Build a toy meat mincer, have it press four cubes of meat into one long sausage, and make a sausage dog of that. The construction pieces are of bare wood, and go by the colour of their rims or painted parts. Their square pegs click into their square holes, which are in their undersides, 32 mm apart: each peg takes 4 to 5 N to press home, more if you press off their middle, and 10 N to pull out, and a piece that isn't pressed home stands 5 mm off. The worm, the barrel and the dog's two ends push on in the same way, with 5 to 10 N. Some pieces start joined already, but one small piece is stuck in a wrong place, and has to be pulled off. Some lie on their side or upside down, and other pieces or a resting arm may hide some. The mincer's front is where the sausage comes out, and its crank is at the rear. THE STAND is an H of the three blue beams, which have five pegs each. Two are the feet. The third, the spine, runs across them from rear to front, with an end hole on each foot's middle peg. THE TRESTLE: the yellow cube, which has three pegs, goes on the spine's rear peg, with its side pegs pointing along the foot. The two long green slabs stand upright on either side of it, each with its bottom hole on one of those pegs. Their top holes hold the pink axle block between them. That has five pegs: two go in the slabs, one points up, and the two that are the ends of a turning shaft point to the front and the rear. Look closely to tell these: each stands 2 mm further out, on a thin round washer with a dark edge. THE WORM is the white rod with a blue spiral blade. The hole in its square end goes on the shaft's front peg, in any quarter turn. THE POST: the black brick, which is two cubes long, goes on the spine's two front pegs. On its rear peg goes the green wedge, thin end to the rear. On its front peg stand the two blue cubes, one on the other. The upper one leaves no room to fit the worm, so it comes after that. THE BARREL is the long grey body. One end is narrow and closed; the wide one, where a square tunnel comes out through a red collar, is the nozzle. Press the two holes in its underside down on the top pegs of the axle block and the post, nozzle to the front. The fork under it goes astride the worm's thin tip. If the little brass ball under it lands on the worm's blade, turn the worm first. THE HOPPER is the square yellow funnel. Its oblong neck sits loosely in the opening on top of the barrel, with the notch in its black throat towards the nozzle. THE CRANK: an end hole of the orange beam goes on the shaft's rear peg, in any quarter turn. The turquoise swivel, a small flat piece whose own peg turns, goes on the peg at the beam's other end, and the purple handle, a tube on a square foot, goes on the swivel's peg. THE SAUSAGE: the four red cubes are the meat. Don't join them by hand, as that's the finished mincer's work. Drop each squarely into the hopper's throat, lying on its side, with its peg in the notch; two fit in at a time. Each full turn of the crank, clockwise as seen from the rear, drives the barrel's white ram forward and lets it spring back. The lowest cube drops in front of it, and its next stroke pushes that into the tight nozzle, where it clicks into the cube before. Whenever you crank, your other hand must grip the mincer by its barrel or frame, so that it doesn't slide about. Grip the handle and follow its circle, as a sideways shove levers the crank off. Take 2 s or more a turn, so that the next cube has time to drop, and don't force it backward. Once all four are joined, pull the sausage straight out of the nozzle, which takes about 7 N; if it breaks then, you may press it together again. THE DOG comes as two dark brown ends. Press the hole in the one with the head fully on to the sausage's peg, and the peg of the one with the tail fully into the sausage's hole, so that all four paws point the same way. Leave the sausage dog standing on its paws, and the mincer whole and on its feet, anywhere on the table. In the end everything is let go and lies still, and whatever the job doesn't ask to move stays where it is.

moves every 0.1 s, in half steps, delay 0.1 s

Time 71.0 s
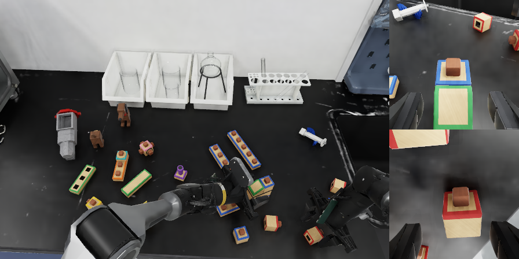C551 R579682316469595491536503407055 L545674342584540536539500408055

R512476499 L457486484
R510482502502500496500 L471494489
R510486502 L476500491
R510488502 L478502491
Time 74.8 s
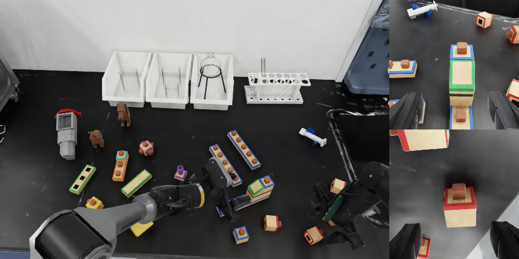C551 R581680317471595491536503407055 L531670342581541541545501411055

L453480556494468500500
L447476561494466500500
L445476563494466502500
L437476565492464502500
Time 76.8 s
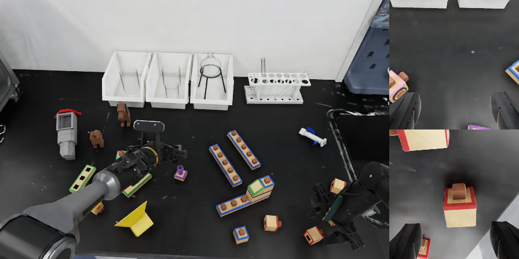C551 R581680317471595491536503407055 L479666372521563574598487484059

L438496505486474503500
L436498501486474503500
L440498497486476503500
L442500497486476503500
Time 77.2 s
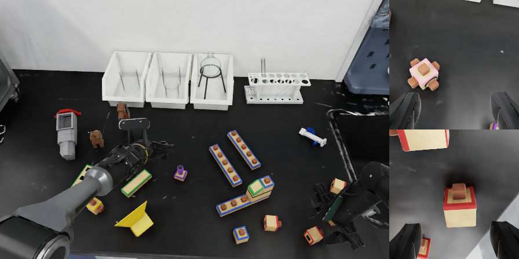C551 R581680317471595491536503407055 L469667371510570571599485500059

L456498498490482502500
L462498498492484502500
L466498496492486502500
L466496496492486502500
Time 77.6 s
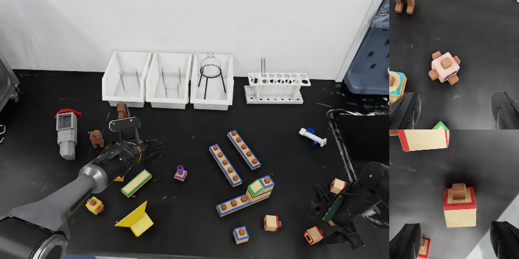C551 R581680317471595491536503407055 L463668371505573568598484510059

L468496496494488502500
L472498495494488502500
L474498497494490504500
L474500495494490504500
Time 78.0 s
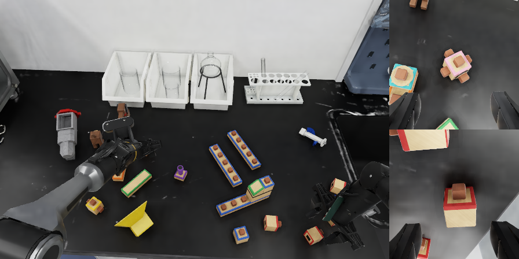C551 R581680317471595491536503407055 L460668370502575566597483517059

L474498495494490504500
L478498495494492504500
L484498497496496506500
L488496499498498506500
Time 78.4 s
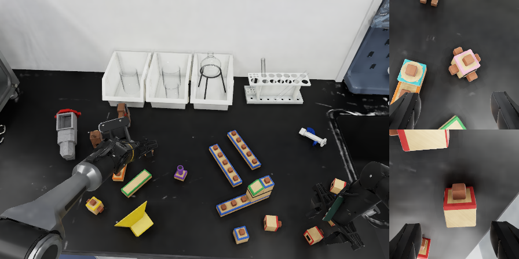C551 R581680317471595491536503407055 L458668369500577564596482521059

L490496500498498506500
L490496500498498506500
L488496501498498506500
L490496500498500506500
L490496500498500506500
L490496500498500508500
L490496500498500508500
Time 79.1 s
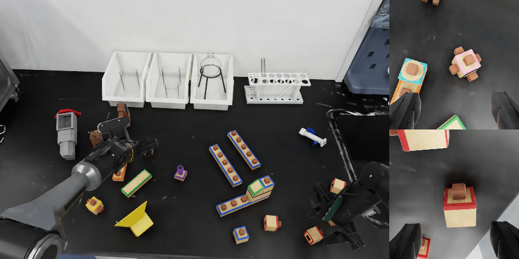C551 R581680317471595491536503407055 L458668369500577564596481522059

L490498500498500508500
L490498500498502508500
L490498500498502508500
L490498500498500508500
L486498495496498508500
L482498491492496506500
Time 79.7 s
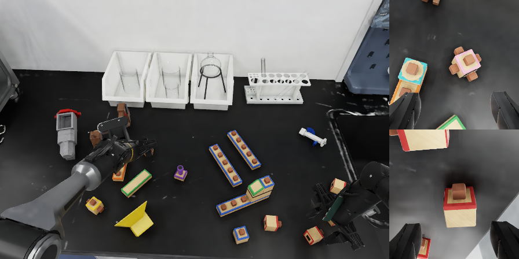C551 R581680317471595491536503407055 L457668369500577564596481523059

L463502480486486503500
L449504472480478501500
L436508461472470497500
L432510453468466498500
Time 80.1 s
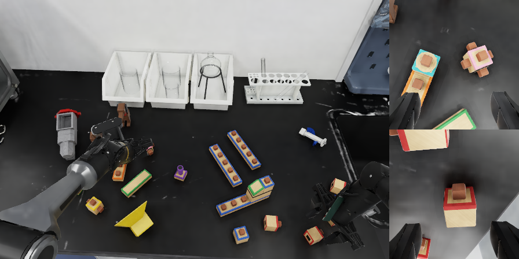C551 R581680317471595491536503407055 L452668366496582557592481534059

L433514445466464496500
L437516437464464494500
L443516431462464494500
L446516426460464492500
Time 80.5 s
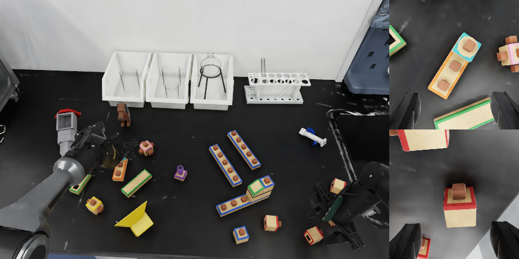C551 R581680317471595491536503407055 L443670357492591541582482555059

L452518424460464492500
L454520420458466492500
L460520416456466492500
L466518418456470492500
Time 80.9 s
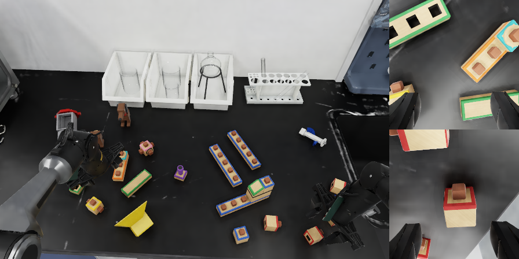C551 R581680317471595491536503407055 L437671348494597523569487571059

L475516433464478496500
L481516437468482496500
L483516439468482496500
L485518439468484496500
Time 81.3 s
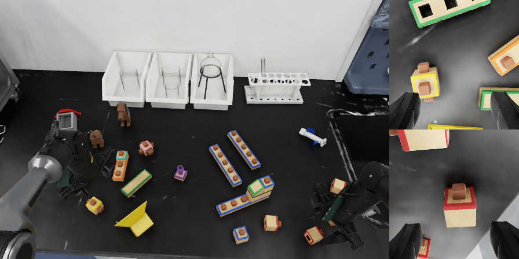C551 R581680317471595491536503407055 L435671342498599513560491580059

L487518443470488497500
L489522446472490499500
L492526448472492501500
L492530448472492501500
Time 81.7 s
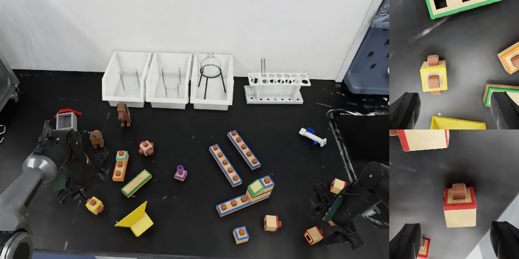C551 R581680317471595491536503407055 L434672340500600509555492583059

L492530450472492499500
L492532448472494501500
L492534448472496501500
L494532450472498501500
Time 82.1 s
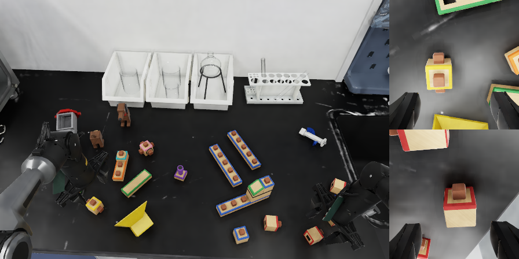C551 R581680317471595491536503407055 L434673338502600506553494585059

L494526456474498503500
L494524460476498503500
L494524460476498503500
L494524460476498503500
L494524460476498503500
L494524460476498503500
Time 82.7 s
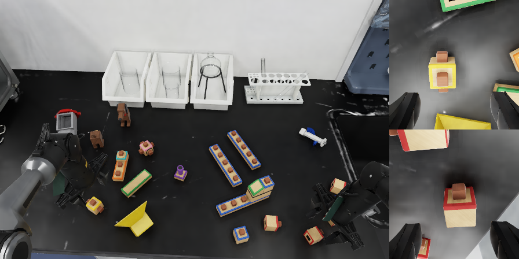C551 R581680317471595491536503407055 L434674337502600505552495585059

L494520464478500503500
L495514472484500503500
L495508482490502502500
L495506488492502502500
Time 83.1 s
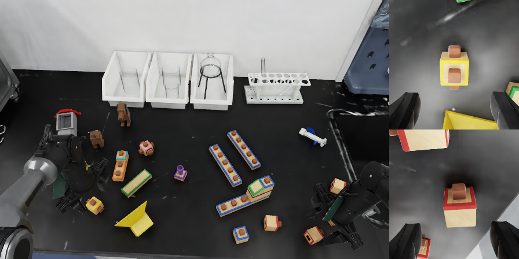C551 R581680317471595491536503407055 L434676334502600499551500586059

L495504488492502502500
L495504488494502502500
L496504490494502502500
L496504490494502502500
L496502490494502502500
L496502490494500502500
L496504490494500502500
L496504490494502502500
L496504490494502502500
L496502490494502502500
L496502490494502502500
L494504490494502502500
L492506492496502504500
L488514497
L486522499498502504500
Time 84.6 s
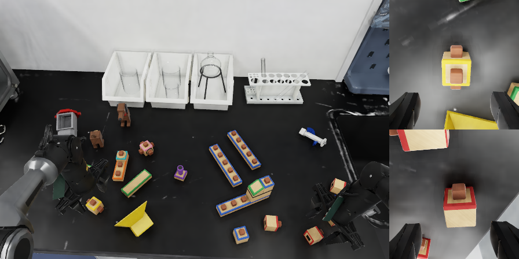C551 R581680317471595491536503407055 L433676333501600498551501586059

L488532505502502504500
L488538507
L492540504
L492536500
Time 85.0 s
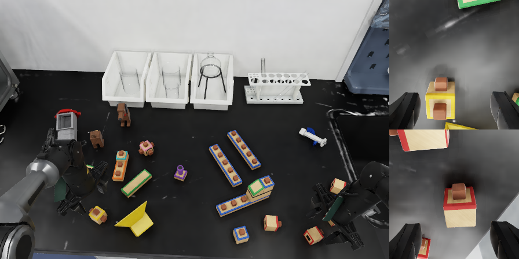C551 R581680317471595491536503407055 L432681335501600500551500586059

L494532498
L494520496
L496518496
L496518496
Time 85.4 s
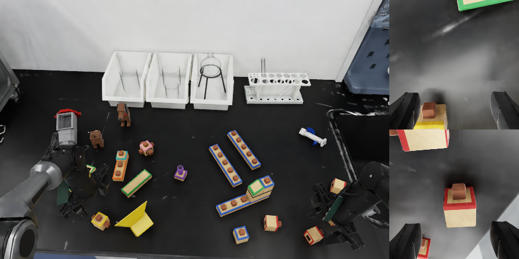C551 R581680317471595491536503407055 L432685335501600500551500586059

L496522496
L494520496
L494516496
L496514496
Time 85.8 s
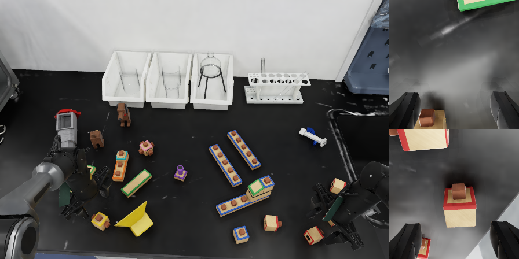C551 R581680317471595491536503407055 L432687335501600500551500586059

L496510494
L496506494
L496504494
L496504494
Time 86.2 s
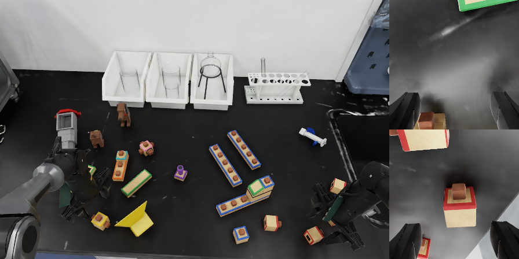C551 R581680317471595491536503407055 L432688335500600500551500586059

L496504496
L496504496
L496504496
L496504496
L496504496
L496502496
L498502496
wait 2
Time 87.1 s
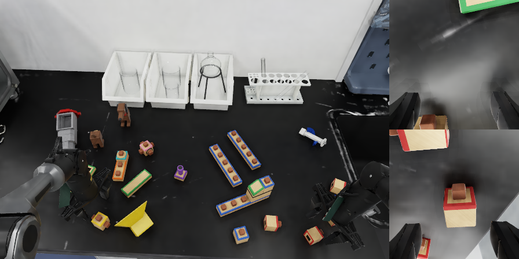C551 R581680317471595491536503407055 L432689335500600499551501586059

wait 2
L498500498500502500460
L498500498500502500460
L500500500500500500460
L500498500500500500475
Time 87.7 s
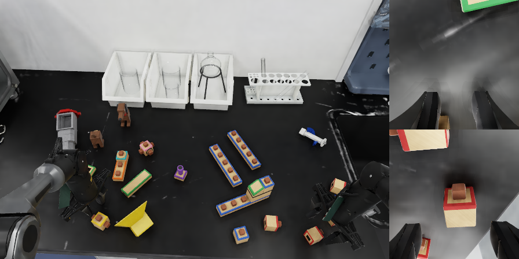C551 R581680317471595491536503407055 L431689334500600499552501585010

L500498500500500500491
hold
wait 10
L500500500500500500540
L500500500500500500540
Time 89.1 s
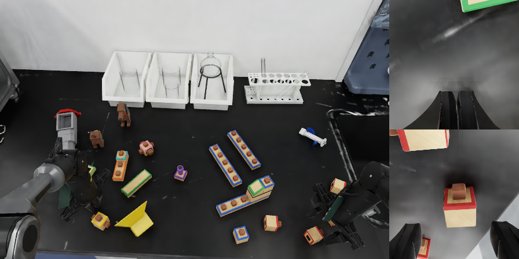C551 R581680317471595491536503407055 L431689334500600499552501585011

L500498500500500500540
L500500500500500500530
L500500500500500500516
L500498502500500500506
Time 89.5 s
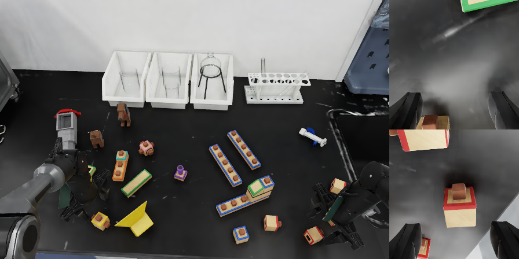C551 R581680317471595491536503407055 L431689334500600499552501585060

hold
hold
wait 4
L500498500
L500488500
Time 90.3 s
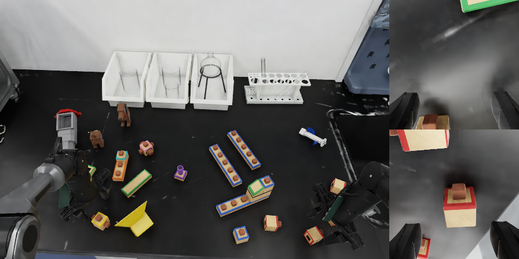C551 R581680317471595491536503407055 L431689334500600499552501585061

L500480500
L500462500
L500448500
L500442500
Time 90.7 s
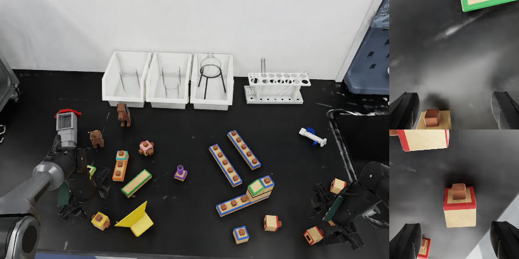C551 R581680317471595491536503407055 L431685334500600497552502585061

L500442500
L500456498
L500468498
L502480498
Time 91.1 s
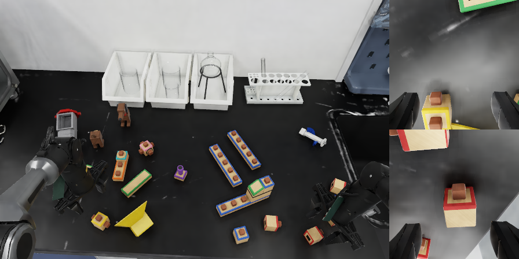C551 R581680317471595491536503407055 L431678334500600498552502585061

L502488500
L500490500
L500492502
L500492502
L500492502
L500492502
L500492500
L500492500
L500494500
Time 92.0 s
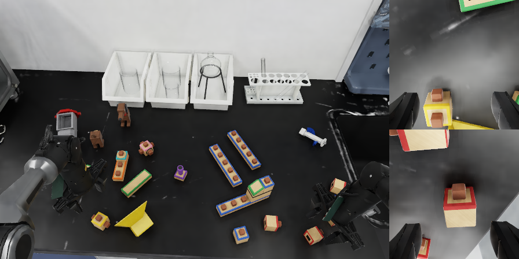C551 R581680317471595491536503407055 L431677334500600498552502585061

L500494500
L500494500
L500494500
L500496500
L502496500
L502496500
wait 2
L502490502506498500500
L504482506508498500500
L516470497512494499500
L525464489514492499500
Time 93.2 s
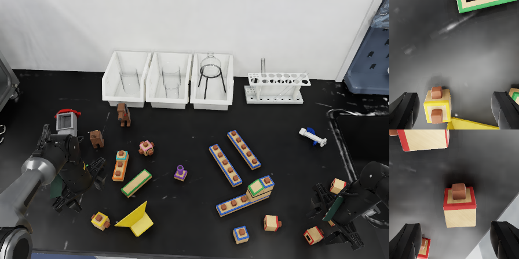C551 R581680317471595491536503407055 L432674335500600501552499586061

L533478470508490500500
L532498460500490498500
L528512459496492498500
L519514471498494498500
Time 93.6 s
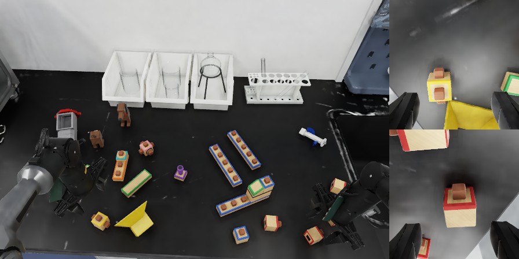C551 R581680317471595491536503407055 L436670329499600504548497588061

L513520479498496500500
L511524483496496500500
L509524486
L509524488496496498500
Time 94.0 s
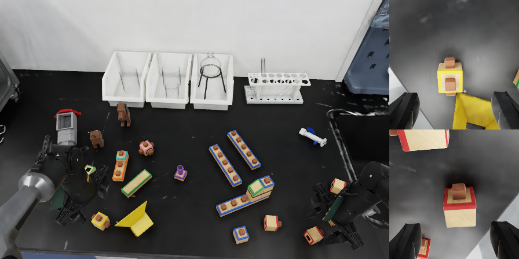C551 R581680317471595491536503407055 L437672325499600501547499588061

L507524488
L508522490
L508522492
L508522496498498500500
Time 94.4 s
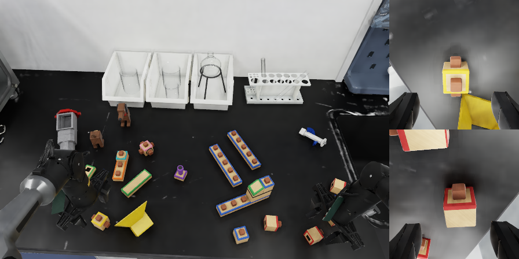C551 R581680317471595491536503407055 L437674324499600501546500589061

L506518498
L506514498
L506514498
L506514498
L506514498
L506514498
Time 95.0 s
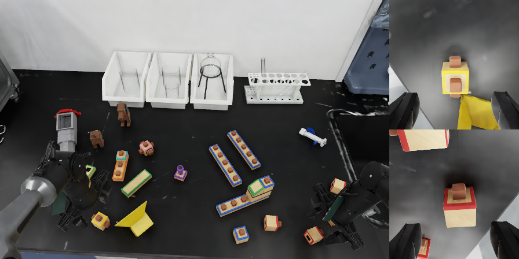C551 R581680317471595491536503407055 L438675324499600501546499589061

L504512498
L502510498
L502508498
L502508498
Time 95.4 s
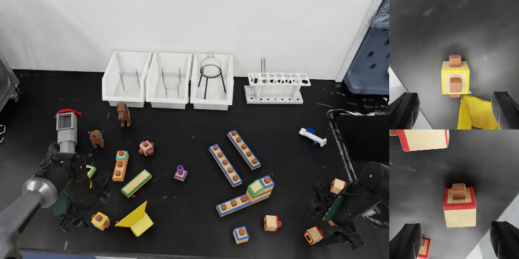C551 R581680317471595491536503407055 L438675324499600501546499589061

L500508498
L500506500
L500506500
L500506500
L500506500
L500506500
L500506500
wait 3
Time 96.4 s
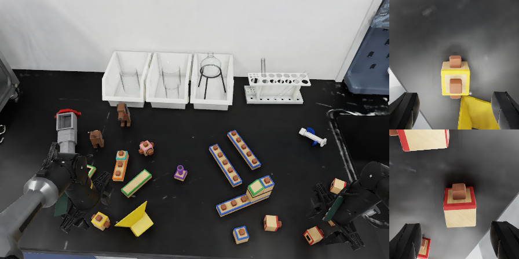C551 R581680317471595491536503407055 L438676324499600501546500589061

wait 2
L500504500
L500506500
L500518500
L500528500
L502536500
